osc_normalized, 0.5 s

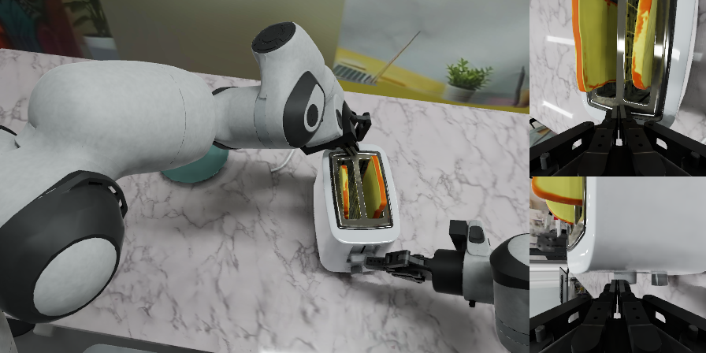R 370 -243 127, 14 88 -46, 6 -47 -88, 2. L 580 -176 190, 8 -48 -88, -18 86 -48, 1. Camera 67 -81 931, 49 7 -87, 15 -99 0

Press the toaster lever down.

[-0.005, 0.000, -0.053, -0.001, 0.000, 0.003, 0.96, 0.000, 0.000, 0.003, 0.000, 0.000, 0.000, 1.00]
